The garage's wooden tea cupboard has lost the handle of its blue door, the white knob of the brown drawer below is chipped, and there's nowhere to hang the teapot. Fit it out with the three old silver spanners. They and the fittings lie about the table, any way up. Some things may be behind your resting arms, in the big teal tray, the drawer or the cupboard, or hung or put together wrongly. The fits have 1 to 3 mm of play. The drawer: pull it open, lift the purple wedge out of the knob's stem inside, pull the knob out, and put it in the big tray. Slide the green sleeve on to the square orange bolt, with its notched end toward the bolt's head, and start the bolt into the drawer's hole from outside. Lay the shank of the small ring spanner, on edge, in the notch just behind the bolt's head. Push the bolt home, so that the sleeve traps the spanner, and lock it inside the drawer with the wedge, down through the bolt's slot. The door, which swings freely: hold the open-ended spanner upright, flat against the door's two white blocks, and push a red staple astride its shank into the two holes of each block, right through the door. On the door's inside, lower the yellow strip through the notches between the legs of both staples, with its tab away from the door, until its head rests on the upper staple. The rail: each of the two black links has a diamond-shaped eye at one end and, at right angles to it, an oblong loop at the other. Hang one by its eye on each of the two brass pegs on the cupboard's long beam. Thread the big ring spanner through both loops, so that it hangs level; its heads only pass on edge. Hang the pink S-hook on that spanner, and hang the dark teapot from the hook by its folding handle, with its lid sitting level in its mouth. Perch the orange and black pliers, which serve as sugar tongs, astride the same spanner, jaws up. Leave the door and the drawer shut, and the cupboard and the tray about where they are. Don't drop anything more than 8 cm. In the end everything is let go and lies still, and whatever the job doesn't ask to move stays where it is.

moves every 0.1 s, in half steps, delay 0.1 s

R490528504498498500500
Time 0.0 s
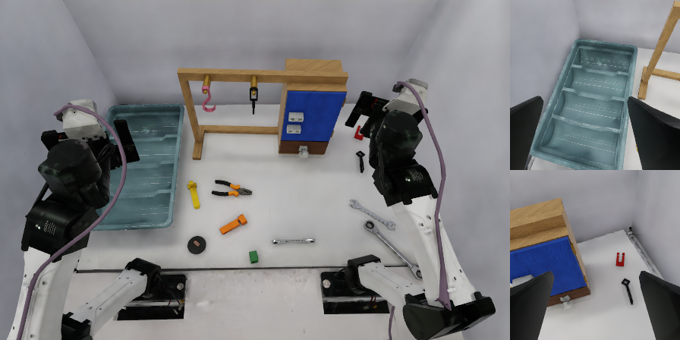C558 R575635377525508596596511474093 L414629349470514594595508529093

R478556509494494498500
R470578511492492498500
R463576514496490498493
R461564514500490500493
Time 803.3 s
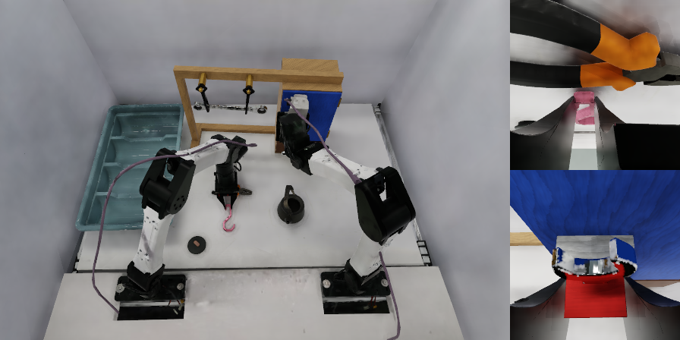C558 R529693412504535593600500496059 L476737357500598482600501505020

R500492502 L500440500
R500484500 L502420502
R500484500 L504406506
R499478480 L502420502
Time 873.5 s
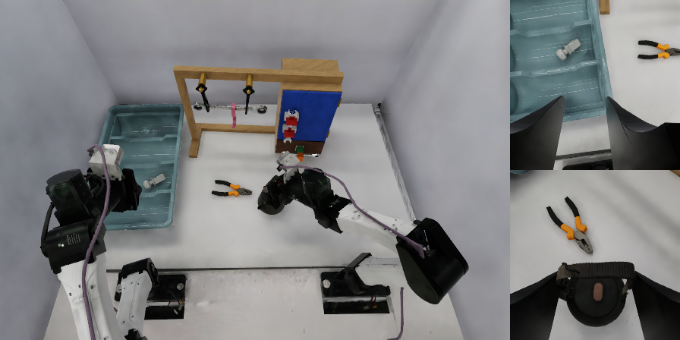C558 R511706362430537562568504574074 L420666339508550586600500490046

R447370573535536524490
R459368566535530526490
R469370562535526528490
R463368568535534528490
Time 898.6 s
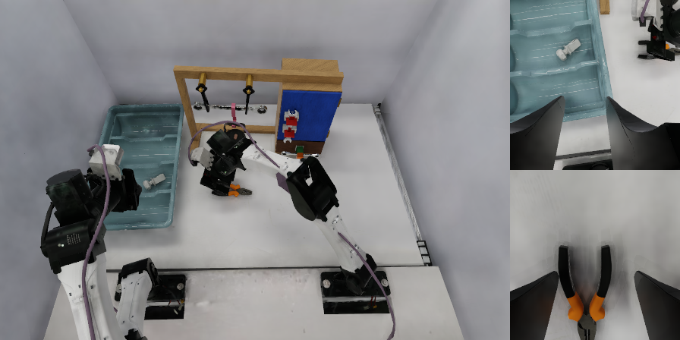C558 R467731378450586510517498599082 L420666339508550586600500490046

R505514476490500494500
R505514478490500494500
R505514478490500494500
R505514476490500494500
R505514478490500494500
R505514478490500494500
R505514476490500494500
R505514478490500494500
R505512478490500494500
R505512478490500494500
R505512478490500494500
R505512478492500494500
R505512478490500494500
R505510478492500494500
R505510478492500494500
R505508480492500496500
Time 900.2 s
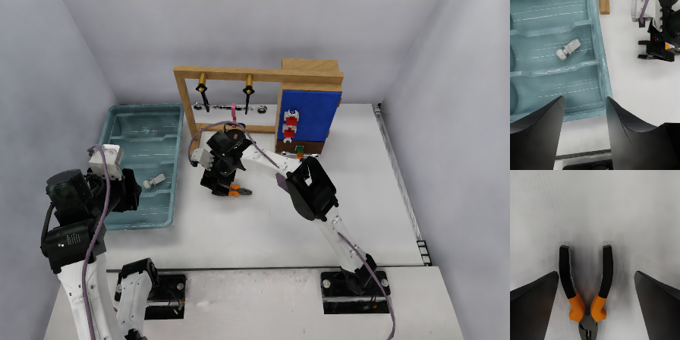C558 R467732377450586510517499598082 L420666339508550586600500490046

R505508480492500496500
R505510482492500496500
R505508482494500496500
R505508482494500496500
R505508482494500496500
R505508482494500496500
R505510482494500496500
R507508484494500496500
R507508486494500496500
R508504490494500496500
R508504490496500496500
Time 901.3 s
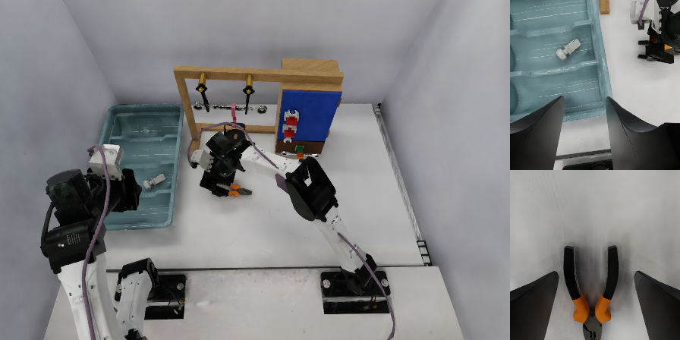C558 R467732376450586509518500598082 L420666339508550586600500490046

R506504490
R506502492
R504508492
R502514494
R500520494
R500522494
R500520496
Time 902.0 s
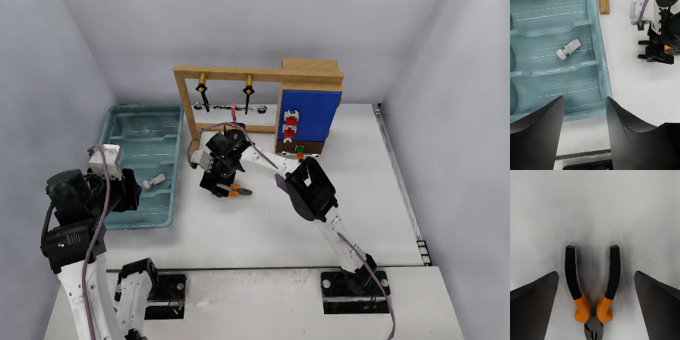C558 R467733376451587508517501598082 L420666339508550586600500490046

R500514496
R500508498
R500506498
R500508498
R500508498
R500506498
R500508498
R500508498
R500506498
R500506498
R500508498
R500508498
R500506498
R500508498
R500508498
R500506498
R500508498
R500508498
R500508498
R500506498
R500508498
R500508498
R500508498
R500508498
R500506496
R500506496498500502500
R500506496
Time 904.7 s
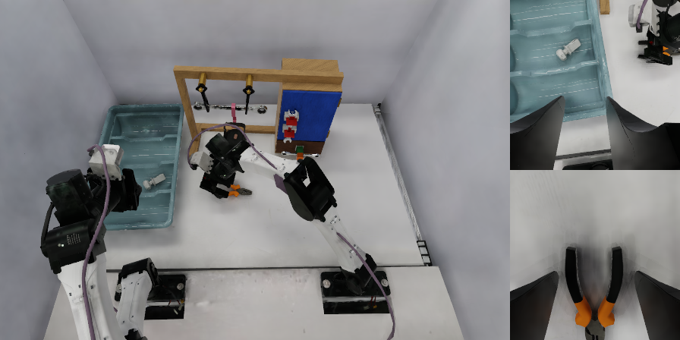C558 R467734375451587508518501598082 L420666339508550586600500490046

R500504496
hold
R498496500
hold
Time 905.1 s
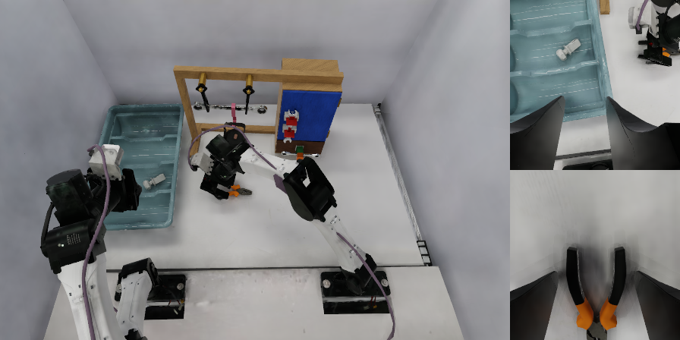C558 R467736375451587507518502598082 L420666339508550586600500490046

hold
hold
hold
R500496500
R500496500
R500496500
R500496500
R500496500
R500496500
R500496500
R500496500
R500496500
R500496500
R500496500
R500496500
hold
hold
R500496500
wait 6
R500496500500500500460
R500496500500500500460
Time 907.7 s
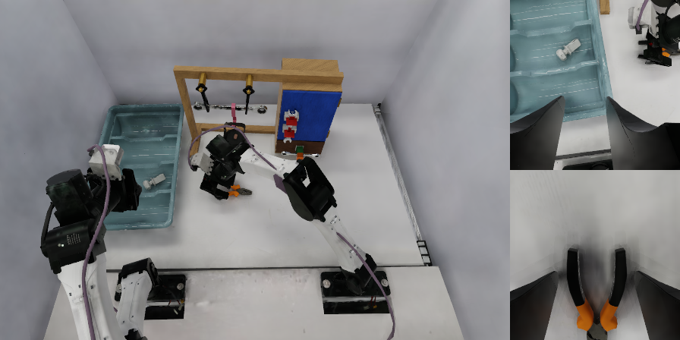C558 R467736375451587507517502598076 L420666339508550586600500490046

R502496502502500500460
R502496502502500498460
R502496502502500498460
R502496502502500498460
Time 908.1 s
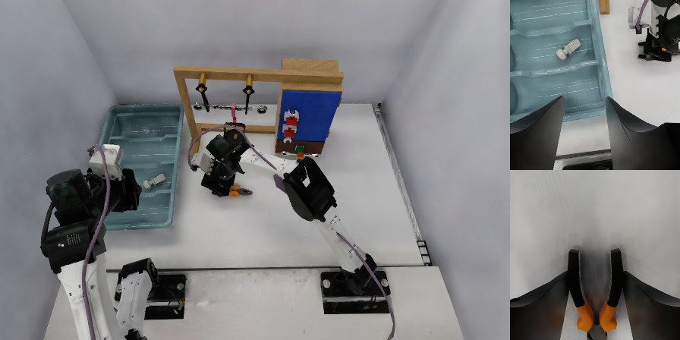C558 R467736374451587506517503598056 L420666339508550586600500490046

R502486502 L515506515507506512500
R502474502 L528512533513512523500
R502456502 L538520546518516533500
R502436502 L529520555522508537500
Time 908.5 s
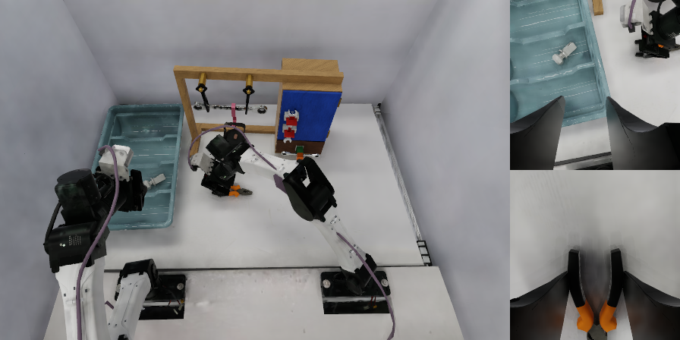C558 R467736374451587506517503598056 L425668340514550586598506480046

R498416504 L515512559526498539500
R494402508506500504490 L513506559530496539500
R494416508506500504490 L519504555530498541496
R496432506506500504490 L522506553530500543500
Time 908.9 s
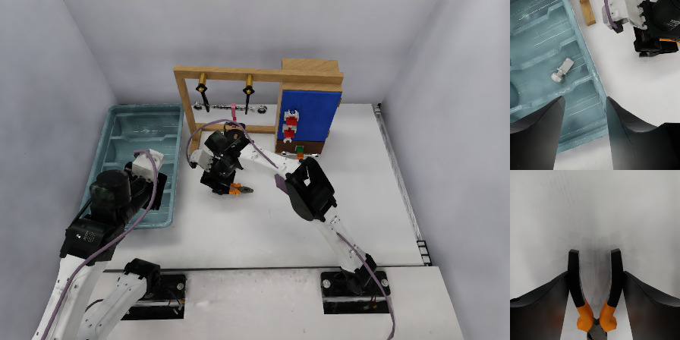C558 R468730374453588504518504598056 L433673346517545588592524470045

R496446506506500506490 L528508549528502545494
R496454506508500506490 L532512545528504545500
R494454508508500506490 L536510538528506545495
R492454510508500508490 L542508532528508543500
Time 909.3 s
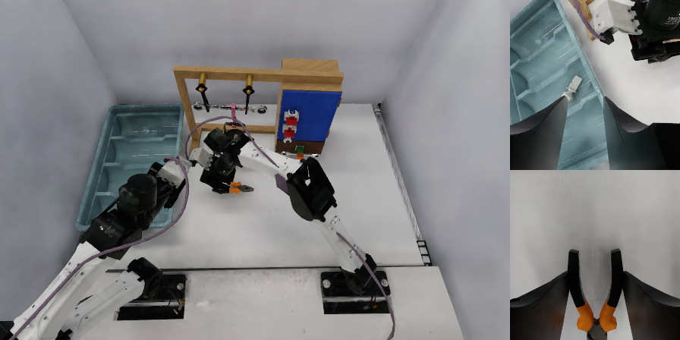C558 R468728373454589504518505598056 L441677351517540590582545465039

R492454510508500508490 L545506526528508543500
R492454510508500508490 L551506522526508543500
R492454510508500508490 L555508513526510543500
R492454510508500508490 L556508509526510541500
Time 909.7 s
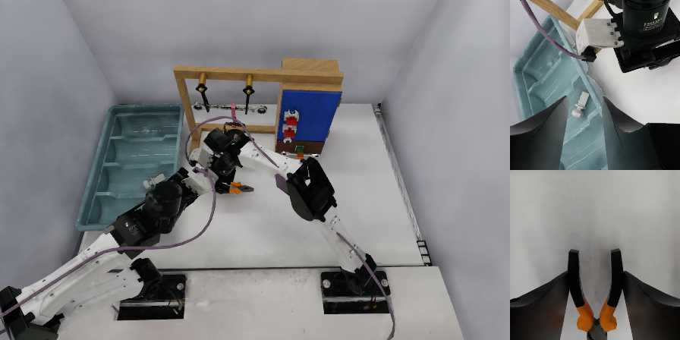C558 R468728373454589504518505598056 L452680354519534592567564462037

R492454510508500508490 L560508501528510541500
R492454510508500508490 L562506497528510539500
R492456510508500508490 L568504491528510539500
R492462510508500506490 L567502487528510539500
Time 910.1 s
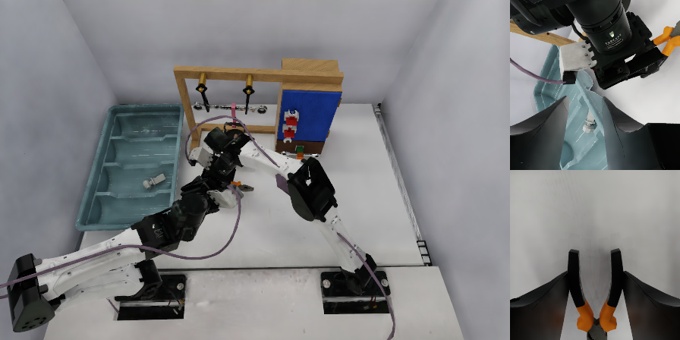C558 R468726373453588504518505598056 L464684353524530592547579462037

R494476508506500504490 L569500483530510537500
R496490506 L567502479528510537500
R498498504 L541494486523502525500
R498498504 L543494482523502525500
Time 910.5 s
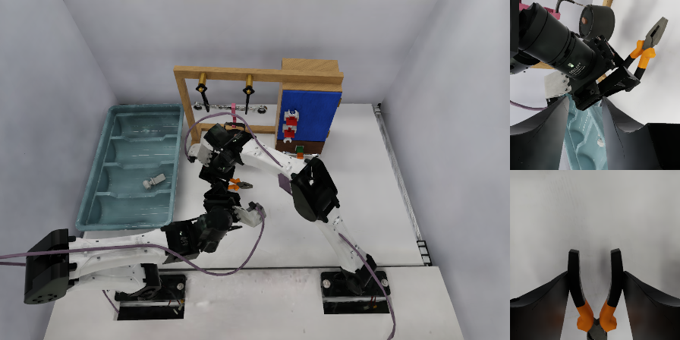C558 R467723374451587506517503598056 L478688349529526592526590466037

R498498504 L549492480523504525500
R498498504 L565494469525506529500
R498498504 L574492465525510531500
R498498506 L565480471525506523500
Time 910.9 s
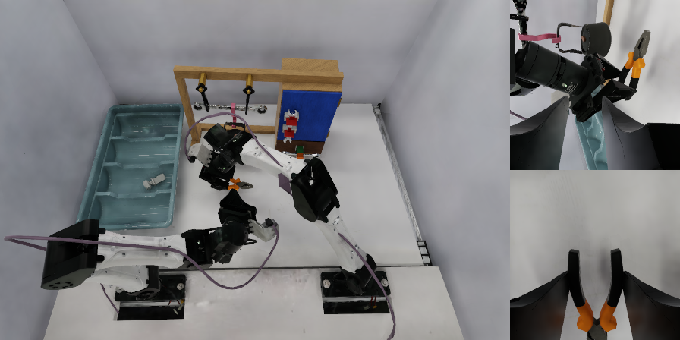C558 R468723374451587506518503598056 L488691344533524592508596473037

R510474492500504502490 L563470475525504519500
R523450477498508504490 L561468475525504517500
R530436467496512504490 L559474473523504517500
R538426458492514504490 L537476482517500511500
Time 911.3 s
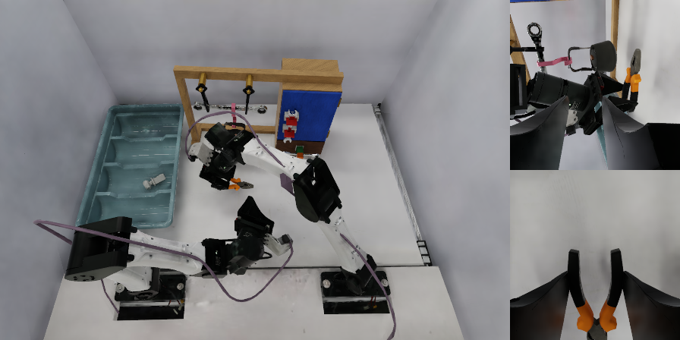C558 R469719373450586507519503598056 L499692339537519591493598482037

R538432456490514504490 L516474493512496503500
R540454452488514501490 L500472502508492498500
R546464448484514499490 L498476502506492496500
R544466448484514499490 L498480502506494498500
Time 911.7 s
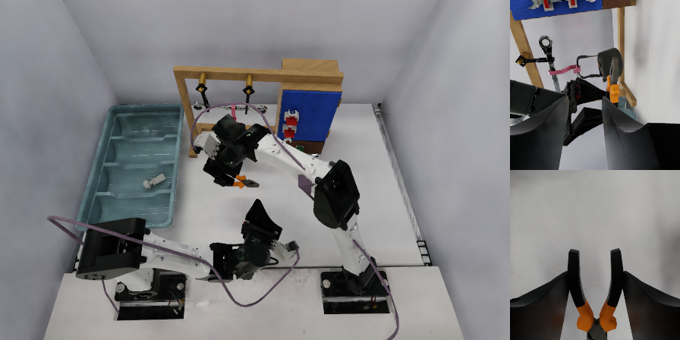C558 R474704367446584510525505597056 L503691338538517591488598487037

R540466452484514499490 L498482502504494498500
R528482463486510499490 L496484502504494498500
R523490469488508499490 L496486502504494498500
R521500471488506497490 L496486502504494498500
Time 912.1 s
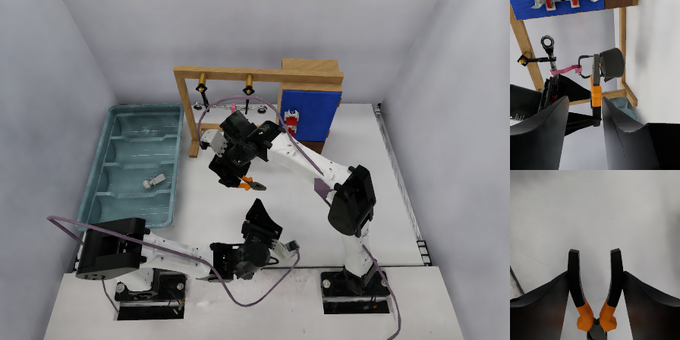C558 R479694362445583510531509595056 L503691338538516591489599487037

R521506473488506495490 L496486500504494498500
R519502475488506497490 L496488500504494498500
R515502479490506496490 L496488500502494498500
R513506481490504496490 L496488502502494498500
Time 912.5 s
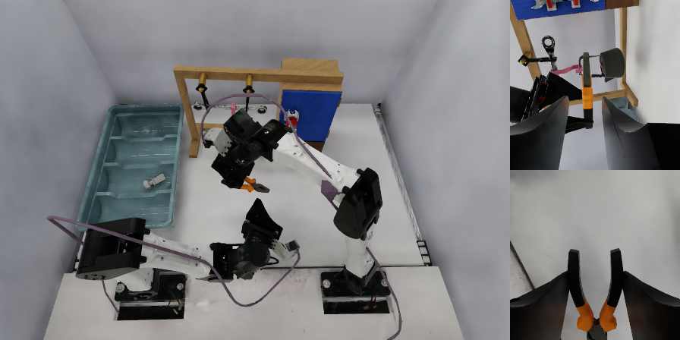C558 R481690359444583510533511594056 L503690338538516591489599487037

R511510483492504496490 L496488500502494498500
R509512484492502496490 L496488500502494500500
R509510486492504496490 L496488500502494500500
R509512486492502496490 L496488500502494500500
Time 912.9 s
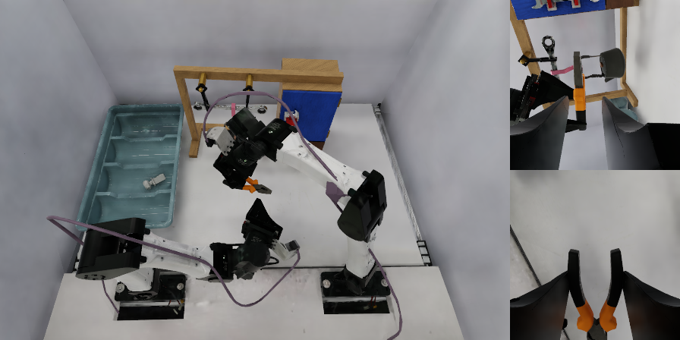C558 R483688357444582510535513593056 L503690338538516591489599487037

R506516490492502496490 L496488500502494500500
R504522492494500496490 L496488500502494500500
R502524494494500496490 L496490500502494500500
R500524496494500496490 L496494500
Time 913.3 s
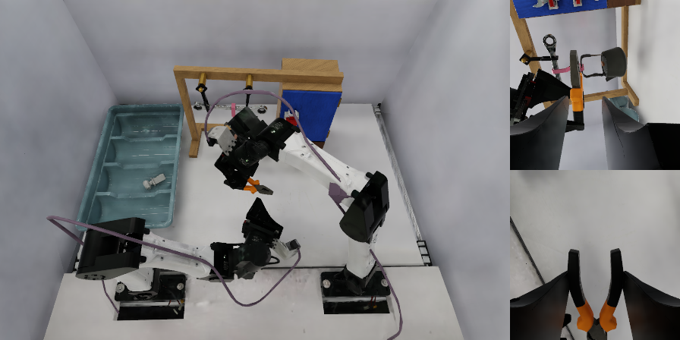C558 R484686356444582510536514592056 L503689338537515592489599488037

R500524496494500496490 L496498500
R500524496494500496490
R500524498496500496490
R500524498496500496490
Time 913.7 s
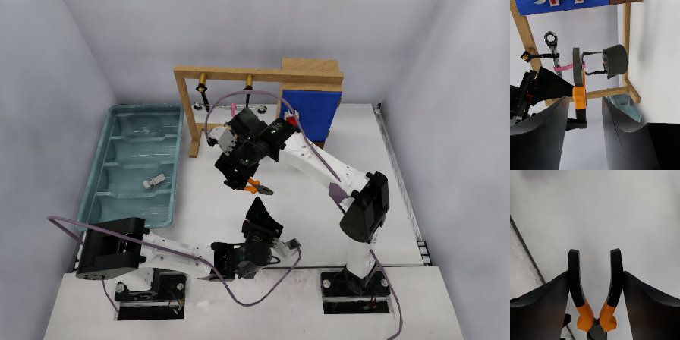C558 R484687356444582509536514592056 L503689338536515592489599488037

R500524498496500496490
R500524498496500496490
R500524498496500496490
R498520498
R496514500
R494510502
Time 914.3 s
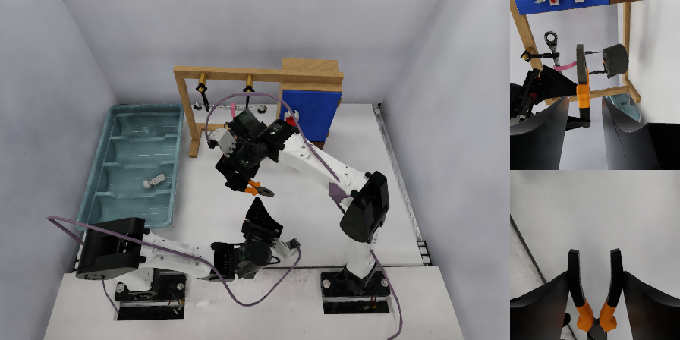C558 R484688355445583508536515592056 L503689338536515592489599488037

R494510502
R494510502
R494510502
R494508502
R494508502
R494508502
R494508502
R494508502
R494508502
R494508502
R494508502
R496506502 L506500506502498498492
R498506500 L511500512504498498492
R500504500 L513500515504498496494
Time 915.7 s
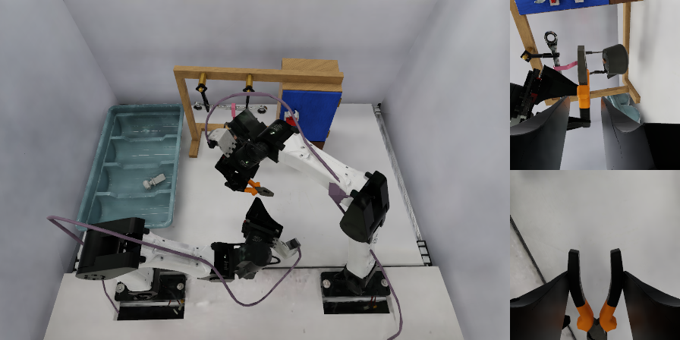C558 R484688355445583508536515592056 L503689338536515592490599488032

L515500517506498498500
R500502500 L513496519506496496500
R500502498 L513494523506496496500
R502500498 L511492524506496498500
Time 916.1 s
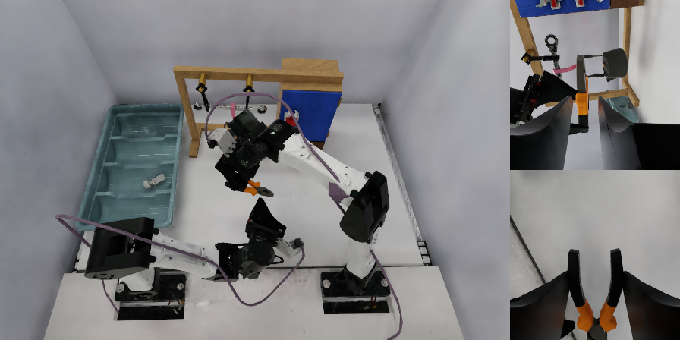C558 R484688355445583508536515592056 L505690339536513593491599489029

L507492518506498498500
L505494514
L500496510
L500498510
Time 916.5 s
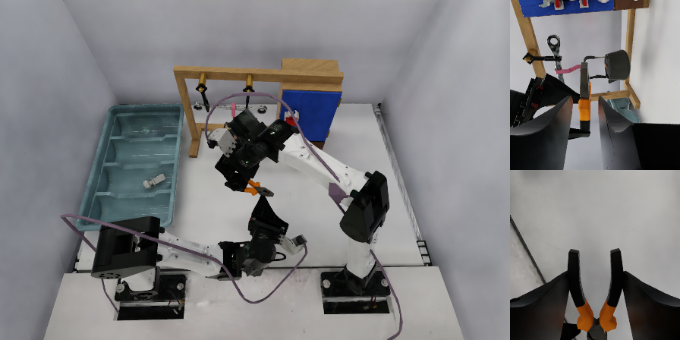C558 R484688355445583508536515592056 L507689340535511593493599491029

L498500510
L498502510
L498502510
L498502510
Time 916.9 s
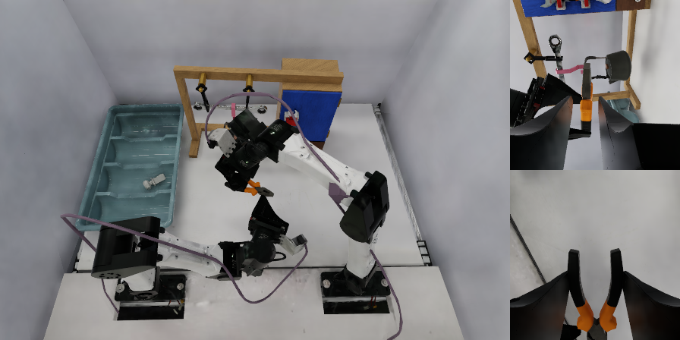C558 R484688355445583508536515592056 L507688340535510593494599491029

L498502510
L498502510
L498502510
L498504508
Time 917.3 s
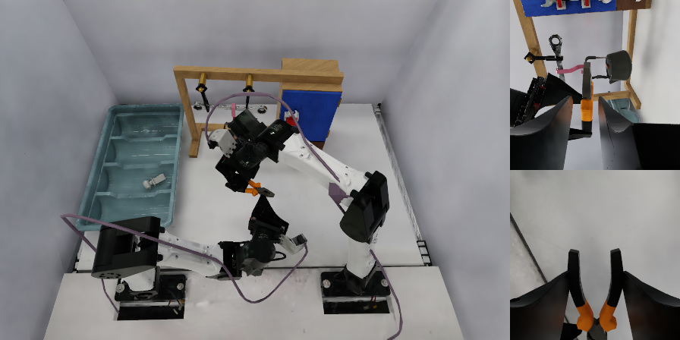C558 R485688355446584508536515592056 L506688341535510593494599491029

R498498502 L500504504
R498498502
R498498502 L502504500
R498498502 L502504500
